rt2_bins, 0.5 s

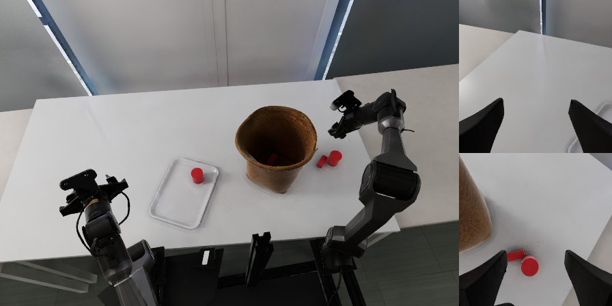R 379 -374 199, 41 20 -89, 60 -80 9, 72. L 172 393 280, 75 44 -50, 46 -88 -10, 79. Camera -182 21 972, 53 -1 -85, -6 -100 -2

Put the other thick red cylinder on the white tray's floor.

0 116 114 88 131 141 148 69 128 128 128 128 128 128 51
